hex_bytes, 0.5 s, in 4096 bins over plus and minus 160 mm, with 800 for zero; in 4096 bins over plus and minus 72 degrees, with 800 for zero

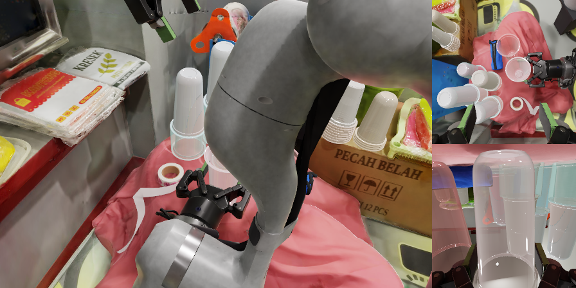R 39 553 517, 38 2 93, -93 -1 38, 78. L -45 249 557, 50 86 -7, -38 14 -92, 87. Camera 668, 2 68 73, 100 -3 0

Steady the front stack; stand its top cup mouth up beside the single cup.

81B7FF8058067FA8031D3804800802800800804000
